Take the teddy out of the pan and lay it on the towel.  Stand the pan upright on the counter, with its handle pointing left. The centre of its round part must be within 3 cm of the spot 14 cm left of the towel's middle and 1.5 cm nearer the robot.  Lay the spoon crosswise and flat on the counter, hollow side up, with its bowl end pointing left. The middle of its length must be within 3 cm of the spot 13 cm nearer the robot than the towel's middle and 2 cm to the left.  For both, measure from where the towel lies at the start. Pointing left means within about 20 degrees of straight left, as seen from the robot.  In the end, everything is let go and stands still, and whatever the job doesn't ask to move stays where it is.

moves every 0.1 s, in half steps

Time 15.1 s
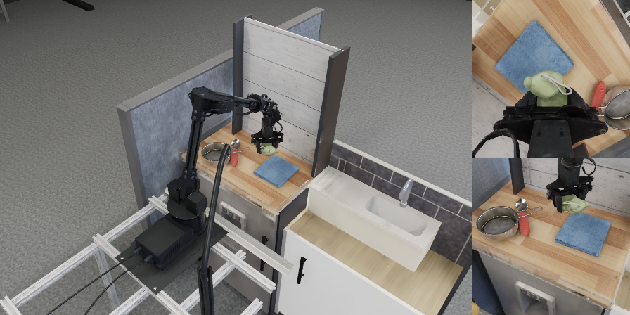C540 R524707509499600503401499489042

R537516489498514499500
R519520495498510499500
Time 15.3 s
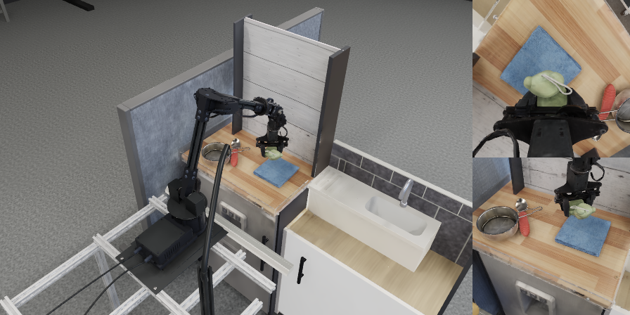C540 R528710507498600502400498496042

R513526500500508497500
R510530500498508499500
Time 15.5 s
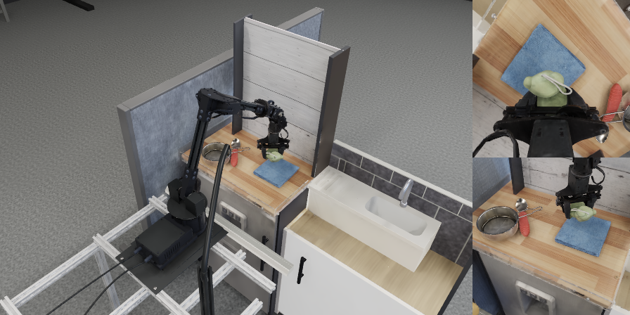C540 R529712507499600502400499498042

R507526498498508499500
R507520498
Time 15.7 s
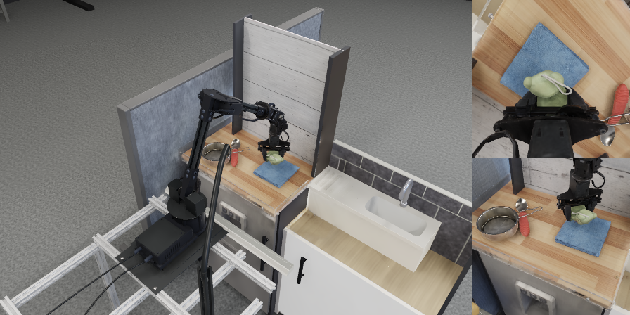C540 R530715508500600503400500501041

R506516499498504499500
R505514497
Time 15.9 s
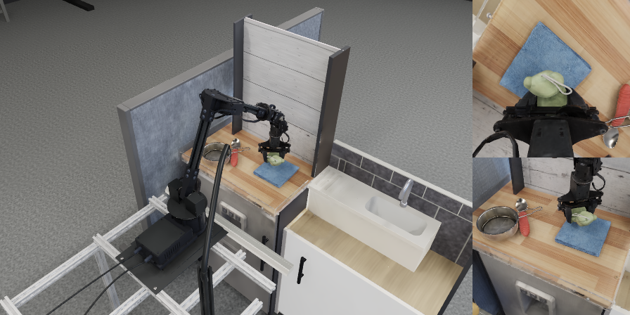C540 R530716508500600503400500502041

R504514498498504499500
R504514498498506499500
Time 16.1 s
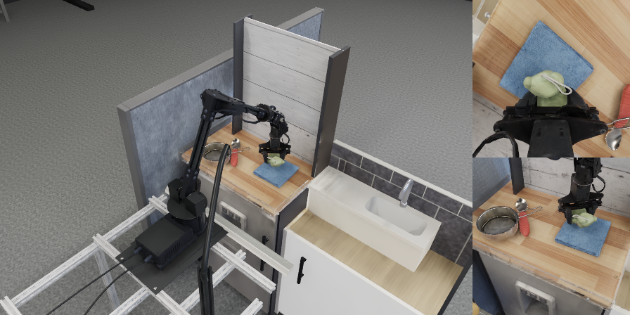C540 R531717508500600503400500504041

R504512498
R502508497
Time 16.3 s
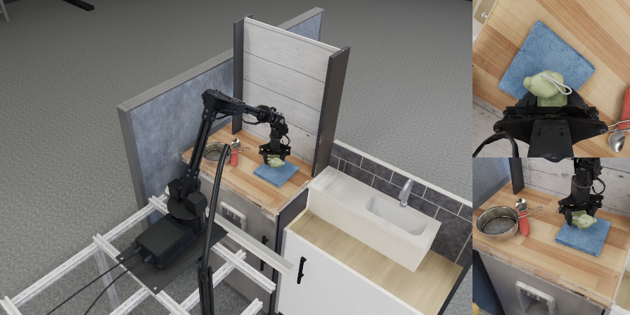C540 R531718508500600502400500505041

R502504497
hold
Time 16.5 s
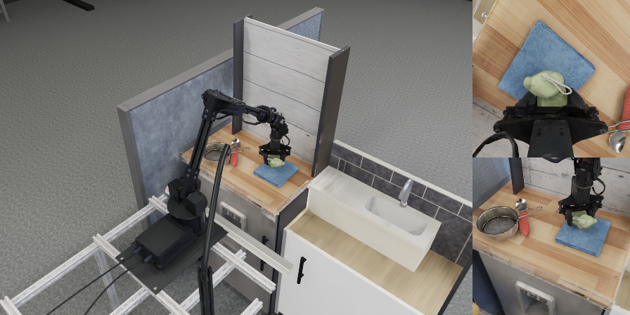C540 R531719508500600503400500505041

hold
hold
R501500498500500500515
